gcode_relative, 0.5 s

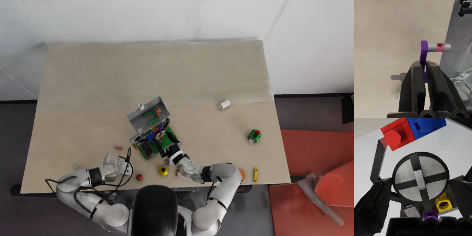R 332 26 140, 78 63 -3, -57 72 40, 63. L 175 246 61, -16 26 -95, -99 -2 16, 5. Camera 26 -43 1092, 38 1 -92, 4 -100 1

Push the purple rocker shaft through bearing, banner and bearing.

T1 G91 G1 X1.7 Y1.2 Z-0.2 A0.0 B0.0 C0.0 S22.7
T2 G91 G1 X12.8 Y-22.9 Z53.5 A-13.6 B-4.8 C7.4 S0.0
